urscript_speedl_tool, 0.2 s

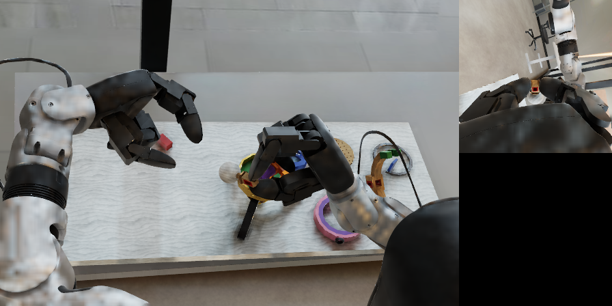R 99 545 398, -88 25 -40, -35 -91 21, 9, tips -18 91 121, -16 107 113, -53 60 56. L 19 542 431, 77 36 -52, 58 -8 81, 36, tips 3 60 128, 3 103 132, 42 40 58. Camera 780, 11 78 62, 99 -14 0

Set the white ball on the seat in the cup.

speedl(in_tool([0.002, 0.034, -0.020, 0.03, -0.05, 0.18]), a=5) # right
rq_move(255) # right
set_thumb([0.000, 0.000, 0.000]) # right
set_index([0.000, 0.000, 0.000]) # right
set_middle([0.000, 0.000, 0.000]) # right
speedl(in_tool([0.013, -0.032, -0.028, 0.00, 0.00, 0.00]), a=5) # left
rq_move(143) # left
set_thumb([0.000, 0.000, 0.000]) # left
set_index([0.000, 0.000, 0.000]) # left
set_middle([0.000, 0.000, 0.000]) # left
